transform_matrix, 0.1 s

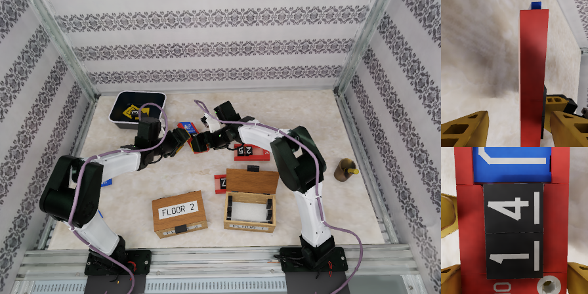R 387 49 76, 12 72 -68, 51 -63 -58, 70. L 401 112 98, 59 -56 -58, 19 -60 78, 44. Camera -167 -41 893, 56 2 -83, -1 -100 -3
right matrix: 0.852 0.511 0.117 0.387 0.279 -0.632 0.723 0.049 0.443 -0.583 -0.681 0.076; gripper: 0.070
left matrix: 0.784 0.187 0.592 0.401 0.568 -0.601 -0.563 0.112 0.250 0.777 -0.577 0.098; gripper: 0.044

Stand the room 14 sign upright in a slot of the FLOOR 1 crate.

right matrix: 0.852 0.510 0.119 0.387 0.277 -0.632 0.724 0.049 0.444 -0.584 -0.680 0.076; gripper: 0.059
left matrix: 0.770 0.194 0.608 0.411 0.589 -0.583 -0.560 0.106 0.245 0.789 -0.563 0.102
